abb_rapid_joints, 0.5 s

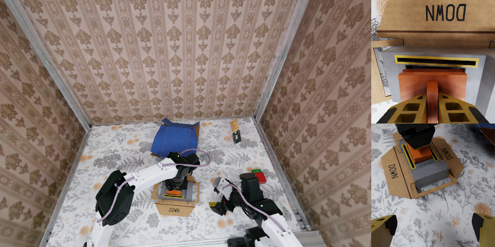R joints 10 40 21 -30 -36 -34, 185 -177 121, 42 67 -61, 85 -53 0, 80. L joints -54 122 98 -69 -9 -44, 254 4 69, 8 14 -99, -15 -98 -15, 9. Camera -89 -35 896, 67 -4 -74, -7 -100 -1
T_ROB_R: MoveAbsJ [9.9,39.7,20.9,-29.7,-36.3,-34.1], vmax, fine, tool0;
T_ROB_R: g_MoveTo 80.1;
T_ROB_L: MoveAbsJ [-53.5,122.5,97.9,-69.1,-8.5,-44.5], vmax, fine, tool0;
T_ROB_L: g_MoveTo 8.7;

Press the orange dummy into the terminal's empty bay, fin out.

T_ROB_R: g_MoveTo 80.5;
T_ROB_L: MoveAbsJ [-53.8,114.6,84.5,-56.0,-9.1,-44.4], vmax, fine, tool0;
T_ROB_L: g_MoveTo 0.0;
